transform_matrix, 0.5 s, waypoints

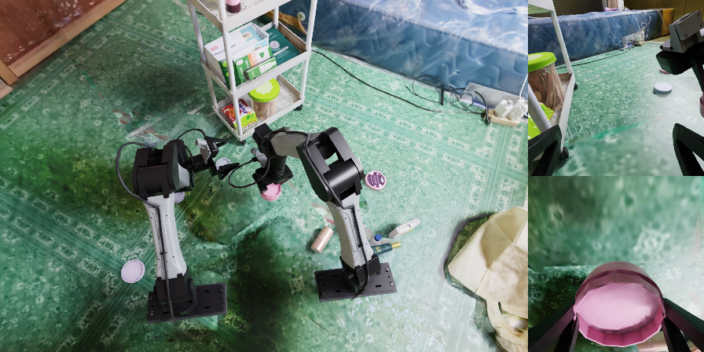R 341 -37 144, -8 14 -99, 41 -90 -16, 71. L 470 88 175, 31 -94 -11, -95 -31 -8, 98. Camera -114 14 1070, 47 -3 -88, -11 -99 -2
right matrix: 0.907 0.412 -0.082 0.341 0.420 -0.896 0.142 -0.037 -0.015 -0.163 -0.986 0.144; gripper: 0.071
left matrix: -0.042 -0.948 0.314 0.470 -0.125 -0.307 -0.944 0.088 0.991 -0.079 -0.106 0.175; gripper: 0.098

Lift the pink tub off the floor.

right matrix: 0.987 0.156 -0.027 0.352 0.154 -0.904 0.399 -0.104 0.038 -0.398 -0.916 0.184; gripper: 0.030
left matrix: -0.009 -0.984 0.179 0.440 -0.107 -0.177 -0.978 0.035 0.994 -0.028 -0.104 0.187
